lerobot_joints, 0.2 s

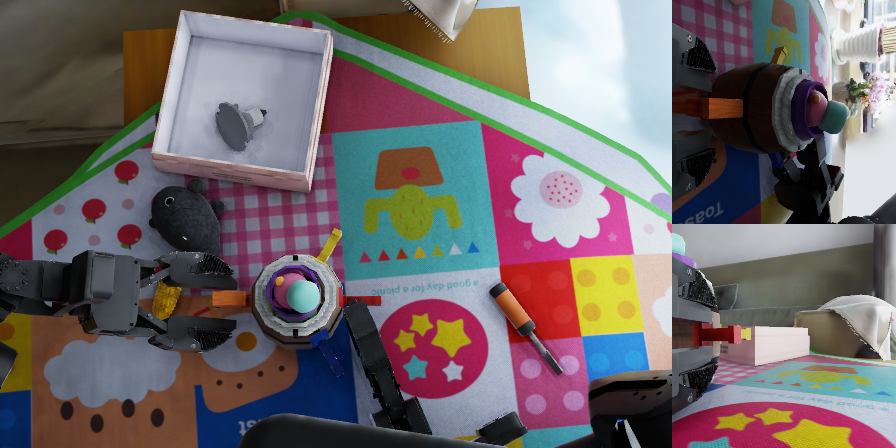R joints -30 -20 113 -93 162 -67 92, 288 -20 57, 96 27 -1, -1 -1 -100, 22. L joints -10 48 -37 -84 17 -15 -64, 310 127 62, -8 -87 -48, -100 9 1, 35. Camera 144 16 1115, 23 -2 -97, -9 -100 0
{"right_j1.pos": -29.8, "right_j2.pos": -19.8, "right_j3.pos": 113.4, "right_j4.pos": -93.3, "right_j5.pos": 161.8, "right_j6.pos": -66.8, "right_j7.pos": 91.8, "right_grip.pos": 27, "left_j1.pos": -9.8, "left_j2.pos": 48.3, "left_j3.pos": -36.9, "left_j4.pos": -83.5, "left_j5.pos": 17.2, "left_j6.pos": -15.4, "left_j7.pos": -64.4, "left_grip.pos": 43}

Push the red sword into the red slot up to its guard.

{"right_j1.pos": -29.8, "right_j2.pos": -19.8, "right_j3.pos": 113.3, "right_j4.pos": -93.3, "right_j5.pos": 161.8, "right_j6.pos": -66.8, "right_j7.pos": 91.8, "right_grip.pos": 28, "left_j1.pos": -10.1, "left_j2.pos": 48.1, "left_j3.pos": -36.8, "left_j4.pos": -83.3, "left_j5.pos": 17.4, "left_j6.pos": -15.8, "left_j7.pos": -64.6, "left_grip.pos": 43}
